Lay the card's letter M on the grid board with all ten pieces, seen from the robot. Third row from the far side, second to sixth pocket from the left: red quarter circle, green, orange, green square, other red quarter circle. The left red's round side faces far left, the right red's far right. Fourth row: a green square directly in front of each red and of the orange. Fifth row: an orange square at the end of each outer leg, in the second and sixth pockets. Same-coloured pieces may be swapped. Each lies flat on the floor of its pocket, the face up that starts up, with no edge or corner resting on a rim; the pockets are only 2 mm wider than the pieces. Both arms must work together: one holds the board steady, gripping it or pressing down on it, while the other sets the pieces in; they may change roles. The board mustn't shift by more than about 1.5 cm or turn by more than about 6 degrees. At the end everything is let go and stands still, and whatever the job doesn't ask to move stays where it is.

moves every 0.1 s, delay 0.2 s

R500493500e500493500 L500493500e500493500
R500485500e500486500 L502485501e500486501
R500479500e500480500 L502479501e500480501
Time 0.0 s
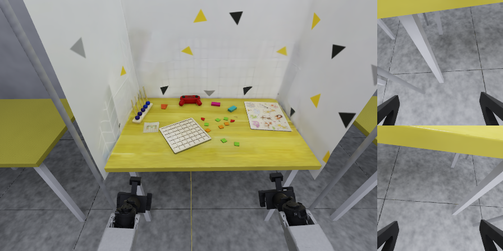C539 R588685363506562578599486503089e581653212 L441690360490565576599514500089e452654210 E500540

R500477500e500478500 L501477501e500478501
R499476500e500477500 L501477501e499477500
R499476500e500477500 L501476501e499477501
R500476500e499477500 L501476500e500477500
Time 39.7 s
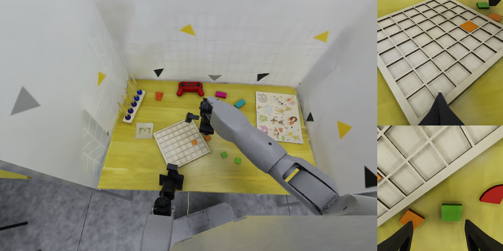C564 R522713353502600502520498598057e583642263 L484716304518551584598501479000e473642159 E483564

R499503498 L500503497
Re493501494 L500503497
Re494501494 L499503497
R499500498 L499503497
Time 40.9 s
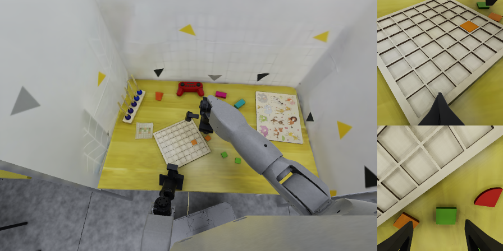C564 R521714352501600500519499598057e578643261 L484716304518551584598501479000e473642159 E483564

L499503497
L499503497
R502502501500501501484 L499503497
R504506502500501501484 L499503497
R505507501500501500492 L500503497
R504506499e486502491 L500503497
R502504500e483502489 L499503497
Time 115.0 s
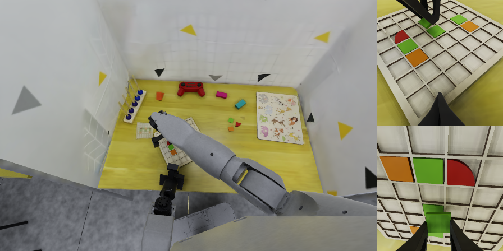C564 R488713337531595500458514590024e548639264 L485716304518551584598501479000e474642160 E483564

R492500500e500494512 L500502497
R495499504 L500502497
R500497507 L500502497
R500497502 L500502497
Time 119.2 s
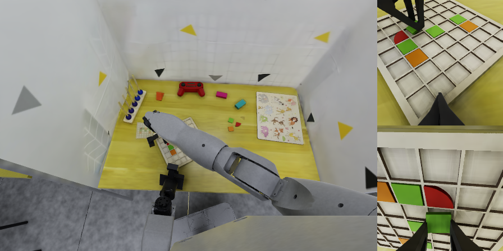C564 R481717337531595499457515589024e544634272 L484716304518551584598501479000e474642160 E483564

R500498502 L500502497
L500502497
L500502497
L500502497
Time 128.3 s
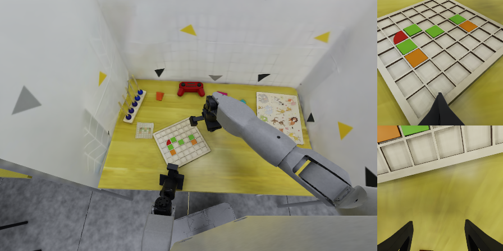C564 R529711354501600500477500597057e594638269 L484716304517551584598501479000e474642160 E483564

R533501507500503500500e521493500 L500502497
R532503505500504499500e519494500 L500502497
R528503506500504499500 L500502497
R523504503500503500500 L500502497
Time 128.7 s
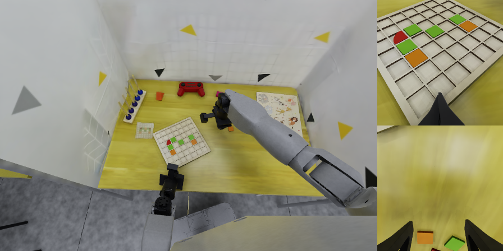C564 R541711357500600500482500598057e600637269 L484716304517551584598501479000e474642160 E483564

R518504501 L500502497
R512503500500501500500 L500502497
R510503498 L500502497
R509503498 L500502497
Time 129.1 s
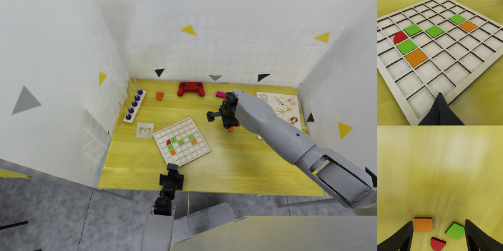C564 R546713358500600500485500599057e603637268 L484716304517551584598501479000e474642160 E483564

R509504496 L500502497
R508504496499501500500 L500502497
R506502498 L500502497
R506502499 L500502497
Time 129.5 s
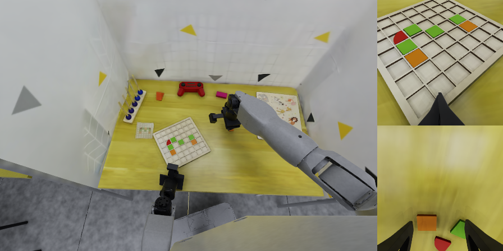C564 R549715356500600500486500599057e604637267 L484716304517551584598501479000e474642160 E483564

R507502498 L500502497
R506503498 L500502497
R505501499 L500502497
R502499501 L500502497
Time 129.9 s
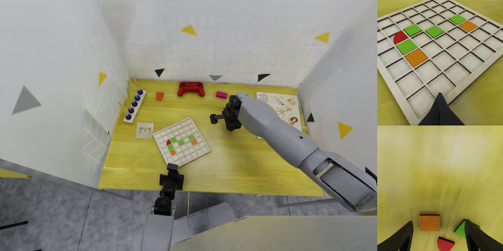C564 R550716356500600499486501599057e605637266 L484716304517551584598501479000e474642160 E483564

R502498501 L500502497
R502498501 L500502497
R502499501 L500502497
R502499501 L500502497
L500502497
L500502497
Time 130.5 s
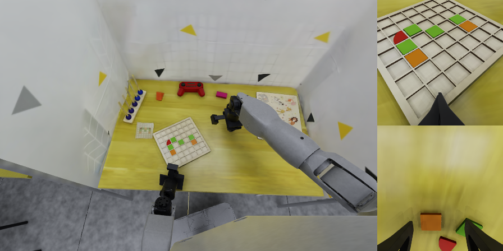C564 R551716356500600500486500599057e605637266 L484716304517551584598501479000e474642160 E483564

L500502497
L501502497
L500502497
L500502497
L500502497
R503501497500501500485 L500502497
R507503495500501500485 L500502497
R508505493500500500492 L500502497
R507505493 L500502497
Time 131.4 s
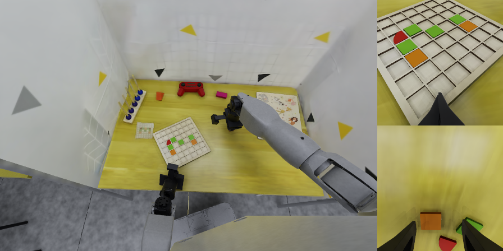C564 R552717355500600500487500599041e606637265 L484716304517551584598501479000e474642160 E483564

R504503496 L500502497
R503503499 L500502497
R502503501 L500502497
R502503501 L500502497
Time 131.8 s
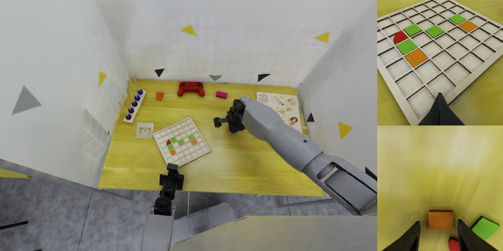C564 R554719353500600500487500599041e607637263 L484716304517551584598501479000e474642160 E483564

R501502501 L500502497
R500501501 L500502497
R500501501501500499481 L500502497
R500500501501500499481 L500502497
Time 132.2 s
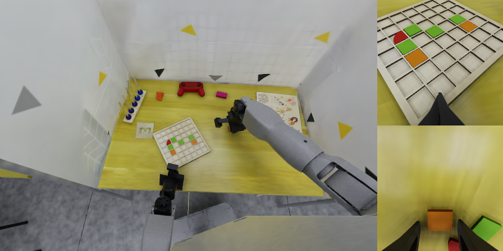C564 R555720353499600499487501599041e608637263 L484716304517551584598501479000e474642160 E483564

R500500503502500500490 L500502497
R500500503 L500502497
R500500503 L500502497
R500500503 L500502497
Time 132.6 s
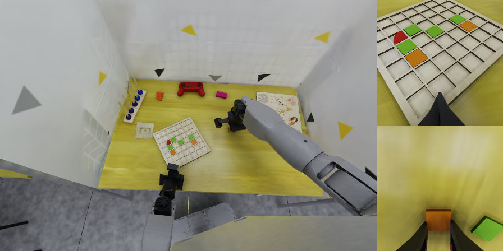C564 R555720353500600498487502599024e608637263 L484716304517551584598501479000e474642160 E483564

R496493502 L500502497
R493485501 L500502497
R482480496500497497500 L500502497
R472479493499494494500 L500502497
R474485494499495496500 L500502497
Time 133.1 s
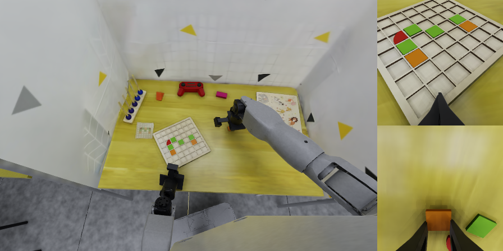C564 R554717353502600500486500599024e607637263 L484716304517551584598501479000e474642160 E483564

R469485498500496498500 L500502497
R467487495500496497500 L500502497
R461488491499495496500 L500502497
R470491493499497498500 L500502497
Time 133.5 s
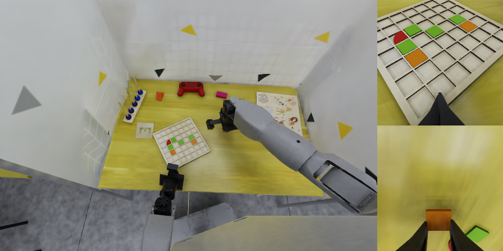C564 R545713350509600500479502598024e604637266 L484716304517551584598501479000e474642160 E483564

R468491495499496498500e488496514 L500502497
R467492495499496497500e485496516 L500502497
R464491495500495496500 L500502497
R475491499500498498500 L500502497
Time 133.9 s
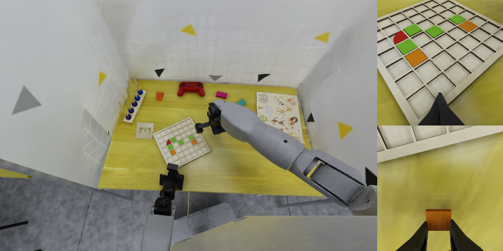C564 R532712345514599499473505596024e598637270 L484716304517551584598501479000e474642160 E483564

R470494495499497498500 L500502497
R466496492498496496500 L501502497
R461498490498495495500 L500502497
R467494493499496498500e480495513 L500502497
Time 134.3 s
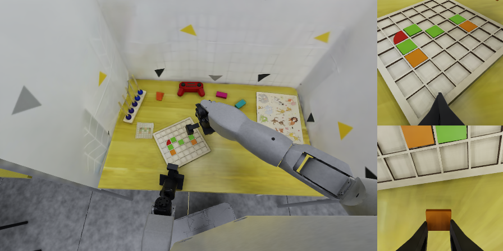C564 R523711344519598500469506595024e591637274 L484716304517551584598501479000e474642160 E483564

R468493496499497498500e479494514 L500502497
R469495497499497496500 L500502497
R466498497499496496500 L500502497
R468496494499496498500 L500502497
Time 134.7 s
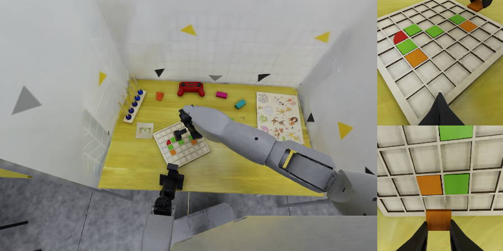C564 R511712342524597500465509593024e582636277 L484716304517551584598501479000e474642160 E483564

R470497493498496498500 L500502497
R476499497498496497500 L500502497
R480501499498497496500 L500502497
R481498498499497497500e481492510 L500502497
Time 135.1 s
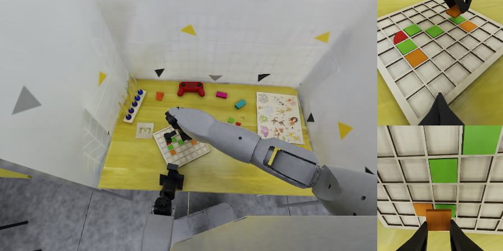C564 R500712339528596500460512591024e572635280 L484716304517551584598501479000e474642160 E483564

R485497498e488492509 L500502497
R487497500 L500502497
R490499503 L500502497
R491500502499500499500 L500502497
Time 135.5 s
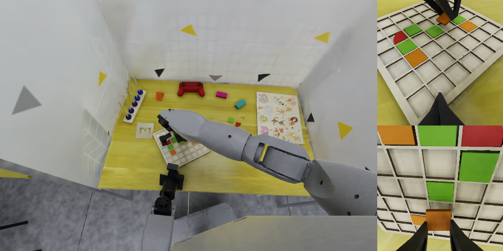C564 R495713338531595500457514589024e566634282 L484716304517551584598501479000e474642160 E483564

R490500500 L500502497
R489498501 L500502497
R489499501 L500502497
R492498500 L500502497
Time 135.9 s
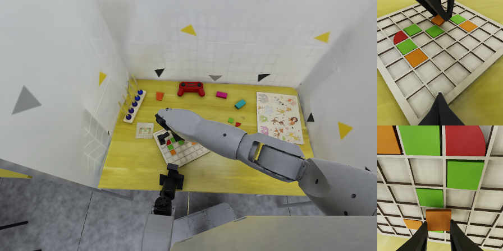C564 R493715340532595499458515589024e563633283 L484716304517551584598501479000e474642160 E483564

R495497498e498495506 L500502497
R497496498e501495506 L500502497
R499496501 L500502497
R500496503 L500502497
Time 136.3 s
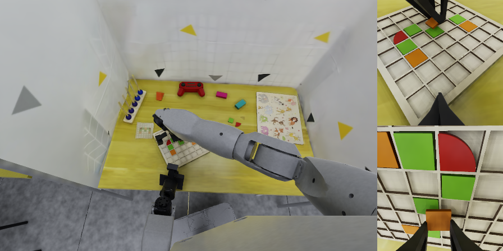C564 R490715339531595499457516589024e561632283 L484716304517551584598501479000e474642160 E483564

R500496502 L500502497
R500497500 L500502497
R500498500 L500502497
L500502497
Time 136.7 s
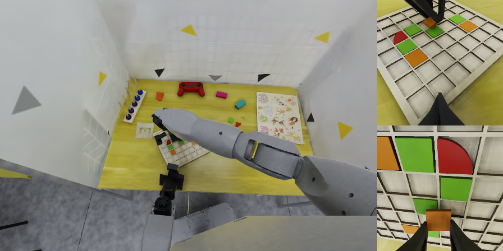C564 R490715339531595499457515589024e560632284 L484716304517551584598501479000e474642160 E483564

L500502497
L500502497
L500502497
L500502497
L500502497
R498500502 L500502497
R496501503500499500500 L500502497
R495500502 L500502497
R492500502 L500502497
R491501502 L500502497
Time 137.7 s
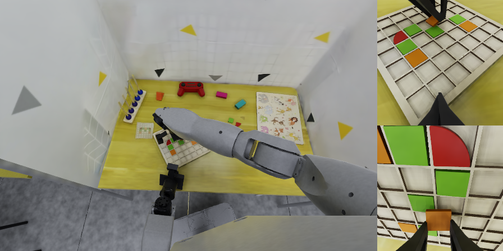C564 R492716341533595499458515589024e560631285 L484716304517551584598501479000e474642160 E483564

R492501501 L500502497
R495500500 L500502497
R497499500 L500502497
R498498500 L500502497
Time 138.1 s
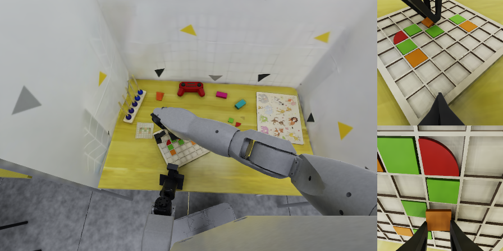C564 R489716342532595499457515589024e557631285 L484716304517551584598501479000e474642160 E483564

R498498499 L500502497
R498498499 L500502497
R498499499 L500502497
L500502497
R498499499 L500502497
L500502497
Re502497504 L500502497
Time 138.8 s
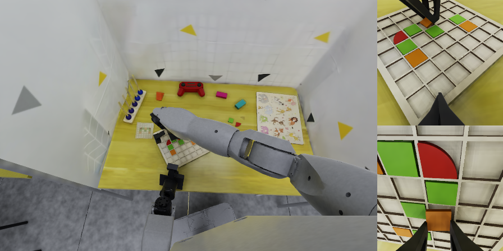C564 R488716342532595499457515589024e557631285 L484716304517551584598501479000e474642160 E483564

Re502497504 L500502497
R502497502 L500502497
R501498501 L500502497
L500502497
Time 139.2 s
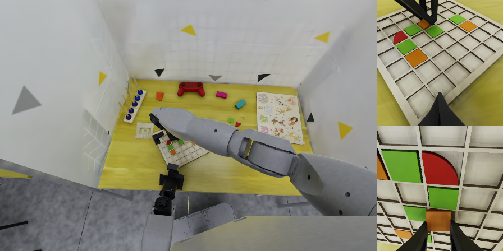C564 R487716341531595499456515588024e556630285 L484716304517551584598501479000e474642160 E483564

L500502497
R499499501 L500502497
R498499502 L500502497
R497499502 L500502497
R497499501 L500502497
R496499500 L500502497
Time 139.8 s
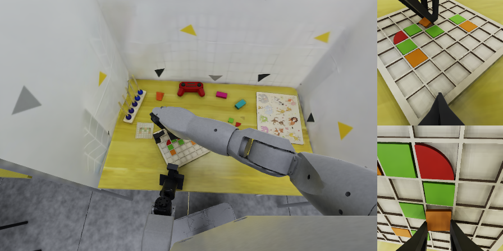C564 R489716343532595499457515589024e556630286 L484716304517551584598501479000e474642160 E483564

R496498499 L500502497
R495499499500499501507 L500502497
R496499499500499501507 L500502497
R496498499 L500502497
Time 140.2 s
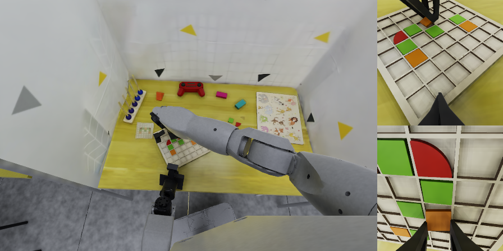C564 R488716343532595499457515589026e556630286 L484716304517551584598501479000e474642160 E483564

R498498498 L500502497
L500502497
L500502497
R506493502 L500502497
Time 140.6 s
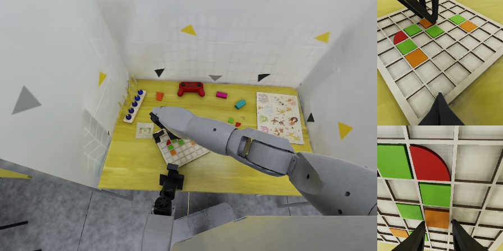C564 R488716343532595499457515589030e556630286 L484716304517551584598501479000e474642160 E483564

R511488504 L500502497
R523487508502505502528 L500502497
R537490513504511503528e543500506 L500502497
R535495512503510502515e536499505 L500502497
R537499511502509502500 L500502497
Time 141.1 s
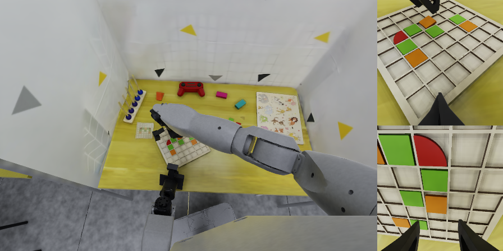C564 R490710345527596500461511592056e563630287 L484716304517551584598501479000e474642160 E483564

R536499509503510503500 L500502497
R534497506502510504500 L500502497
R538498509502510503500 L500502497
R542500512502511503500 L500502497
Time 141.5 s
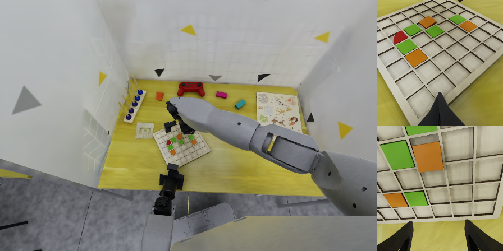C564 R503709349522597500473506596057e576630288 L484716304517551584598501479000e474642160 E483564

R541501511502510503500 L500502497
R540501508502510503500 L500502497
R539502507502510503500e524506482 L500502497
R538502507501510503500e520506481 L500502497
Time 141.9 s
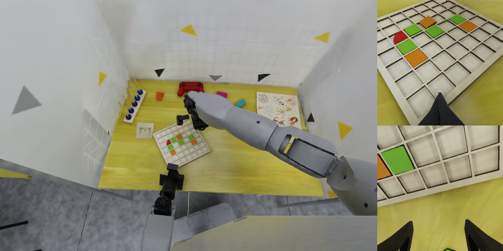C564 R517709355517599500487502599057e587632285 L484716304517551584598501479000e474642160 E483564

R538504506501510503500 L500502497
R537505504501510504500 L500502497
R537504506501510504500 L500502497
R540504507501511503500 L500502497
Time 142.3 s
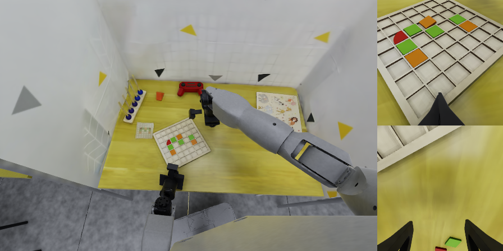C564 R530709359511599500501500600057e594633279 L484716304517551584598501479000e474642160 E483564

R540504507500511503500e509505482 L500502497
R537504506500510503500e505507481 L500502497
R531508501500510503500 L500502497
R520511495499508503500 L500502497
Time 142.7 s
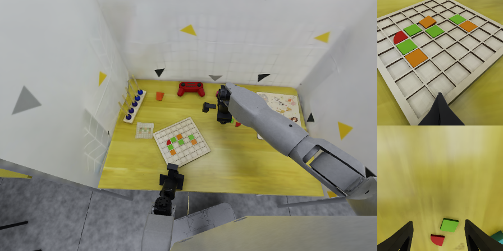C564 R547709366506600502518497598057e599635274 L484716304517551584598501479000e474642160 E483564

R518510495499507503500 L500502497
R516506498500506502500e496505487 L500502497
R511503500500504501500e492505489 L500502497
R504505495 L500502497
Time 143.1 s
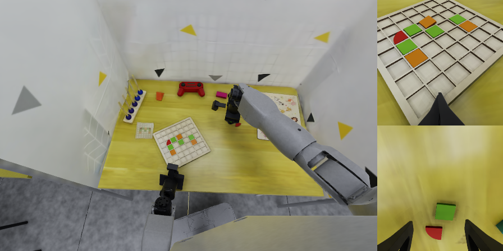C564 R555712365502600501527499596057e600637270 L484716304517551584598501479000e474642160 E483564

R501507491499501501500 L500502497
R505506492 L500502497
R507505493e494504489 L500502497
R505502497e491504491 L500502497
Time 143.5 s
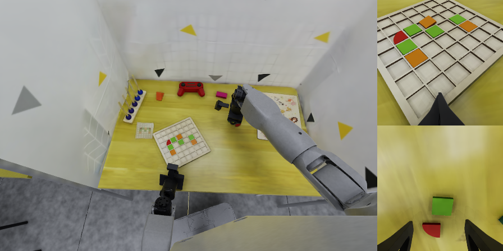C564 R557714363501600500529500596057e599638267 L484716304517551584598501479000e474642160 E483564

R501503496 L500502497
R499504493 L500502497
R503504494 L500502497
R503502496 L500502497
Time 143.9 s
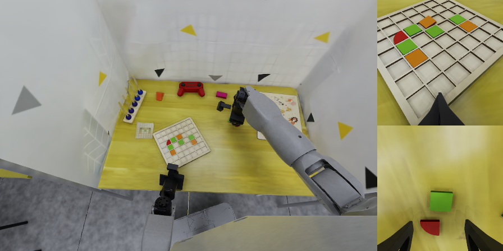C564 R558715363501600501530499595057e597640264 L484716304517551584598501479000e474642160 E483564

R502500498e495501496 L500502497
R501498500e495501497 L500502497
L500502497
R498500497 L500502497
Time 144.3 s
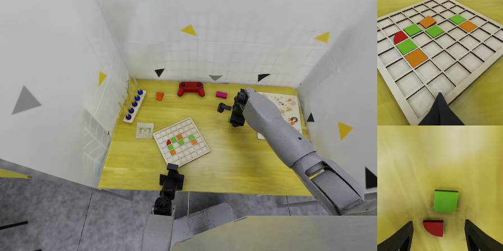C564 R560716363501600501530498595057e597640263 L484716304517551584598501479000e474642160 E483564

R499500497 L500502497
L500502497
L500502497
L500502497
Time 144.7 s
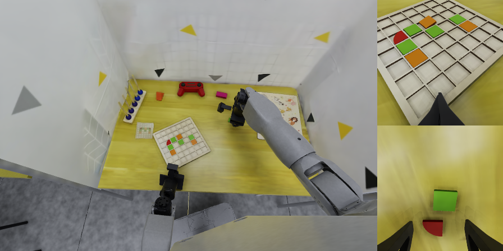C564 R559716363501600501530499595057e596640263 L484716304517551584598501479000e474642160 E483564

L500502497
L500502497
L500502497
L500502497
R494493499 L500502497
R489488497 L500502497
R477486494500500501460 L500502497
R469489492500499501460e482504494 L500502497
